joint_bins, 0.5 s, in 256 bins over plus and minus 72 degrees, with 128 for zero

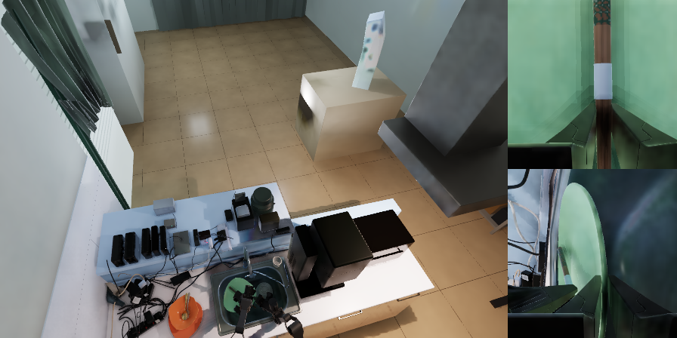R joints 18 135 58 57 -22 74, 489 -23 -6, 72 63 -30, -12 -32 -94, 3. L joints -25 136 108 -41 -13 -65, 502 54 2, 41 6 -91, 62 -75 23, 8. Camera -65 126 2064, 64 -16 -75, -25 -97 0

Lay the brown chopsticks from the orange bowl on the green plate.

128 128 128 128 128 128 0 128 128 128 127 128 128 141
